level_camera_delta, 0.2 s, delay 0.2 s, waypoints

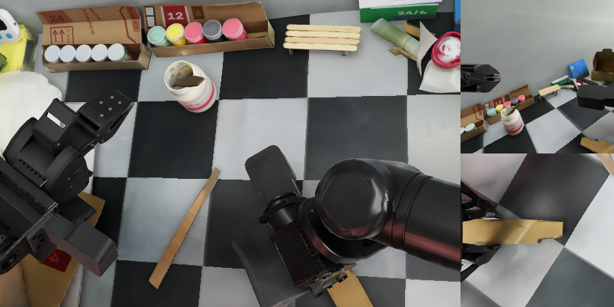R -119 841 90, 0 100 0, 89 0 45, 40. L -329 611 258, 52 41 75, -35 90 -25, 0. Camera 852, -28 92 28, 96 29 0

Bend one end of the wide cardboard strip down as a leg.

R499501500499501500498 L500500500500499499500
